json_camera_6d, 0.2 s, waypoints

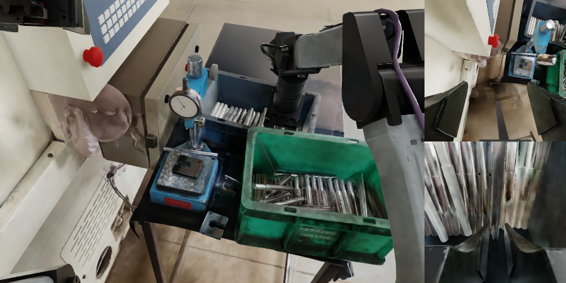R 159 -13 797, 4 49 87, 94 27 -20, 21. L -198 -143 386, 5 -20 98, 100 6 -4, 87. Camera 617, 3 -68 -73
{"right": {"position": [0.159, -0.013, 0.797], "rotation": [0.329, -0.831, 0.448, 0.943, 0.267, -0.196], "gripper": 0.021}, "left": {"position": [-0.198, -0.143, 0.386], "rotation": [0.047, -0.979, -0.200, 0.998, 0.057, -0.041], "gripper": 0.087}}

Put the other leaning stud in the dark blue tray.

{"right": {"position": [0.167, -0.014, 0.799], "rotation": [0.333, -0.835, 0.438, 0.941, 0.261, -0.216], "gripper": 0.022}, "left": {"position": [-0.198, -0.144, 0.386], "rotation": [0.048, -0.978, -0.201, 0.997, 0.057, -0.042], "gripper": 0.087}}
